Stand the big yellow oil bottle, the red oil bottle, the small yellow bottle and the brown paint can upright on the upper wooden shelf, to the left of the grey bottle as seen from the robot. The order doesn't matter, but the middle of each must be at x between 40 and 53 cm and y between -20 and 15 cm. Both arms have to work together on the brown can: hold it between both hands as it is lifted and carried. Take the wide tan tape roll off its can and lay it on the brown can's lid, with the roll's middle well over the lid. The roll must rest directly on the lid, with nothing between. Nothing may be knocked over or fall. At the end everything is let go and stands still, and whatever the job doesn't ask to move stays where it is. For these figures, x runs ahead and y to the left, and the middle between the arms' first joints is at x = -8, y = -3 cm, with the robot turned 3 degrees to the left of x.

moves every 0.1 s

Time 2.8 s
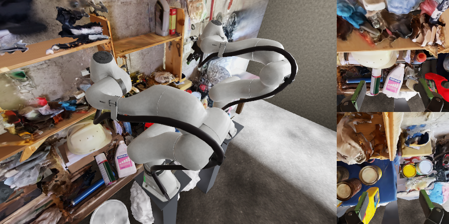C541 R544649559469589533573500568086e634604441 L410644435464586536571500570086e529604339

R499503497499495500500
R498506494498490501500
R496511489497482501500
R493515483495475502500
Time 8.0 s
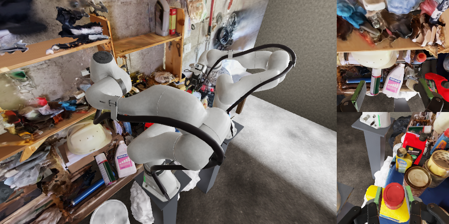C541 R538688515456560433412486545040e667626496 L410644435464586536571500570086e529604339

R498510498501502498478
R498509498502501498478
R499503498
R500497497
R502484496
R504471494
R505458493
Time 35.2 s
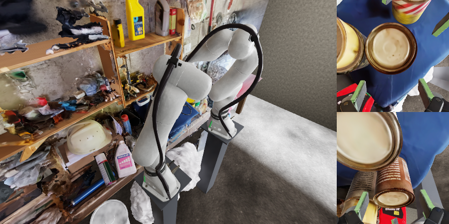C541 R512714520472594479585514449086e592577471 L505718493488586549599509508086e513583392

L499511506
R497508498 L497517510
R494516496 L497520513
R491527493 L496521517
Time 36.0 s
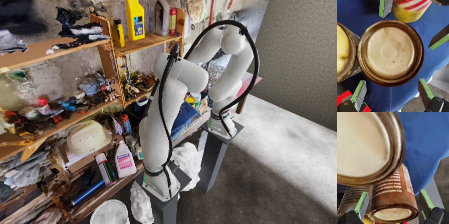C541 R509724518474594479585512448086e583577482 L504727497491587549600506507086e513586406

R489519493499499503500 L496518513501498503500
R490516492 L495518514501498503500
R492514492 L495517514501498503500
R493510493 L496515512501498503500
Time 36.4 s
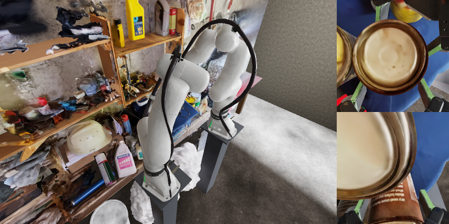C541 R507729517473594478585512448086e578577489 L503730499491587549600507507086e515589410

R495506494 L497511511501498502500
R496502494 L498508510
R496500493 L499505510
R496498492 L499503511
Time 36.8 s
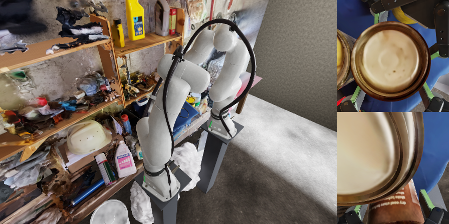C541 R507731516473594478585512448086e576578490 L503731500490586549599507507086e516590412

R496498491 L499503512
R497498491500499502500 L499503512501498502500
R497498492 L499503511
R498498492 L499504510
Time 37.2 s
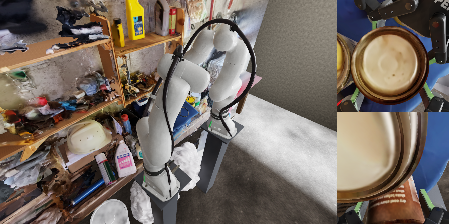C541 R506731516473594478585512449086e576578490 L503730502491586550600507507086e516590412

R498498492 L499504510
R498498492 L499504510
R498498492 L499504510
R498498492 L499504510
R498498492 L499503509
R498498493 L500502508
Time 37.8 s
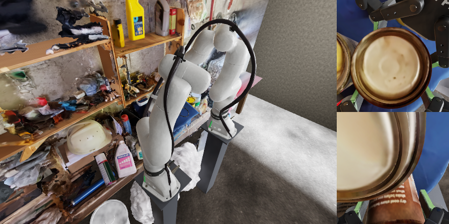C541 R506731515472594479585513448086e576578490 L503731502489586549599507509086e517591412

R499498492 L501501507
R499498492 L501500507
R499498492 L501500507
R499498492 L501500507
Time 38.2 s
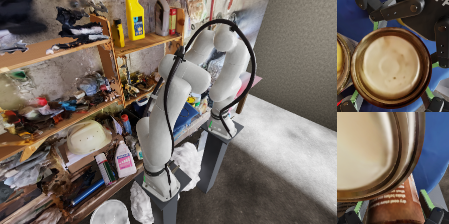C541 R506731515472594479585514448086e576578490 L503731502489586549599507509086e517591412

R499498492 L501500507
R499498492 L501500507
R499498492 L501500507
R499498492 L501500507
R499498492 L501500507
R499498492 L501500507
R499498491 L502496508502501500500
R499498490498499500500 L503492508
R501495488 L506488509
R504492487497499500500 L509484509
R508485486497499499500 L513477508
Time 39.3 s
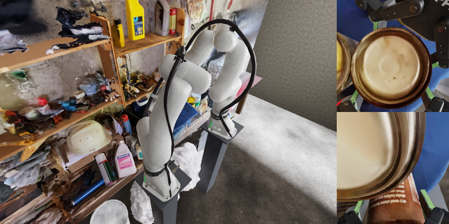C541 R506731515472594479585514448086e576578489 L503731502488587549599509509086e518591411

R512477486497499499500 L517470508503501499500
R516467486497499499500 L521460507503501497500
R520460485496499498500 L524453506503501495500
R520452483494500496500 L525445503501502493500
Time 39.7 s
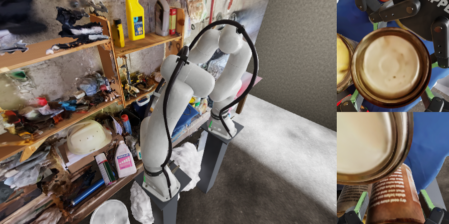C541 R507724515471593477585514449086e583577482 L504724502484586549599512510086e519588402

R520448482493501494500 L524441501498502490500
R517445481493502494500 L521439500497504489500
R515444481494504494500 L519439499496506488500e443473452
R511442480495506495500 L515438499497508489500e449479451
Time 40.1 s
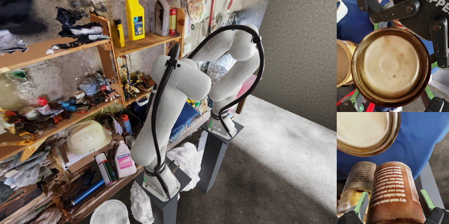C541 R509709514473593474584510447086e595579467 L506709501487587547599510509086e511581387

R508440480495508496500 L511436498497510491500e458485448
R505437479496509497500 L507434497497511493500e466491444
R502434479496509497500 L504431497498512495500e475497442
R500432479496509498500 L503428497499512496500e483502442
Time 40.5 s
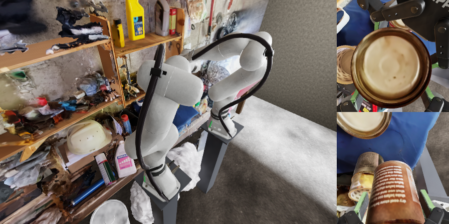C541 R509693512471592475579509440086e605584453 L505693500495590544600506501086e502579373

R500432480497509498500 L503429498500512498500
R501435481497509498500 L504433499501512498500
R502437483497509497500 L505436500501513498500
R503439484497510497500 L506439502500513497500
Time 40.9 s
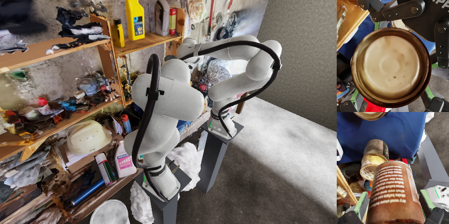C541 R506674510467591476574509433086e612591444 L501673498497590544599508492086e501581357

R503440486497510497500e511519478 L506440503500514497500
R503441487497511497500e507516481 L506441504499514497500
R502441488497511496500 L506442505499514496500
R502441490498511496500 L505443507499515496500
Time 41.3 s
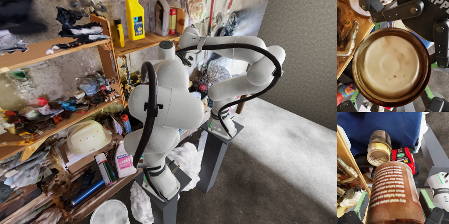C541 R504656507464590477567509427086e614594439 L498654496500590544598508483086e500584350

R501440491498512496500 L505443508499515497500
R501440492498512496500 L505444509499516497500
R500441493498512496500 L505445510498516497500
R500441495498512496500 L505446511498516497500
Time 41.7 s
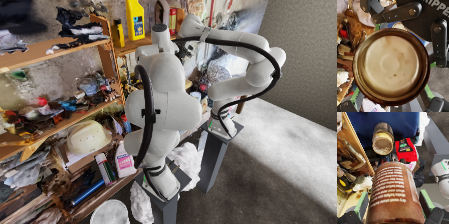C541 R501638506461590480560508420086e613595438 L495635495504590544596508473086e498584347

R499441496498512497500 L504448513497516497500
R498442498498512496500 L503450514497515497500
R497443501498512496500 L503453517496514497500
R496444504498511495500 L501456520496514497500
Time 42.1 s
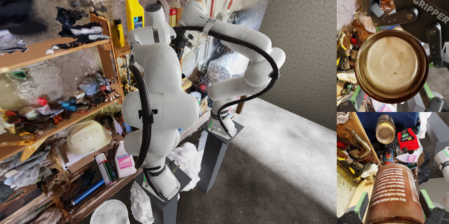C541 R499620503457589483552509415086e612595438 L491615493507590544593510464086e496584348

R494444508498511495500 L499458523495513497500
R492445511498510495500 L498460525495513497500
R491445512498510495500 L496461526495512497500
R490445513498509494500 L495462527495512497500
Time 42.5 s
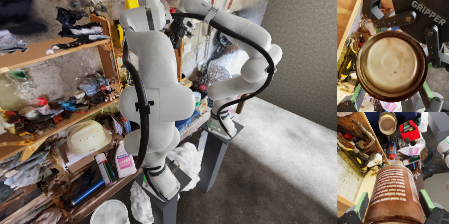C541 R495603502455588484547508412086e608591441 L487597493510590543590510458086e493581353

R489445514498509494500 L495463527494511497500
R488445515499509494500 L494464528494511497500
R488444517499510495500 L493465530494511497500
R485446523499510495500 L488472535493512498500
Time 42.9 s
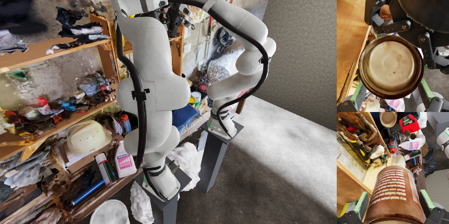C541 R490588501456588485544506410086e602586449 L483579494512589543588510454086e490578362

R482447530499510496500 L485478541493512498500
R477459539499509496500 L480490550493511498500
R474470547499509495500 L477501558493510497500
R472483552499508495500 L476515563493509497500
